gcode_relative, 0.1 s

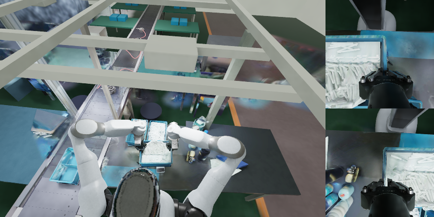R 419 -114 232, 0 1 -100, -12 99 1, 11. L 386 119 193, -21 -5 -98, -11 99 -2, 4. Camera -64 -66 1298, 65 5 -76, 10 -99 3

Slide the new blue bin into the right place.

T1 G91 G1 X0.0 Y0.1 Z-3.9 A-0.1 B-0.1 C-0.1 S6.4
T2 G91 G1 X0.0 Y0.0 Z0.0 A0.0 B0.0 C0.0 S0.0
